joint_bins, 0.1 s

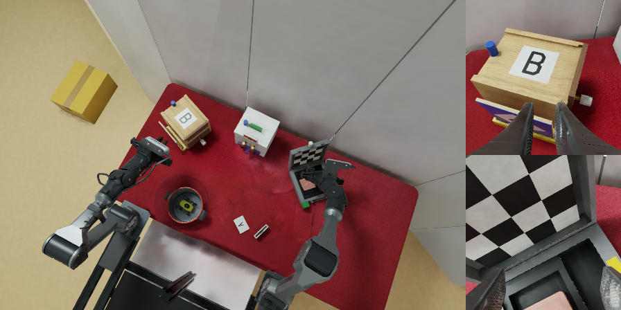R joints -6 113 -73 43 29 -55, 484 -287 107, 54 29 -79, 27 -95 -16, 66. L joints 1 57 -27 -30 6 34, 307 286 236, 85 -5 -52, -9 -99 -6, 15. Camera 99 -110 1290, 24 13 -96, 42 -91 -1

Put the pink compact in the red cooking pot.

130 127 128 117 127 146 169 137 127 127 118 133 138 36
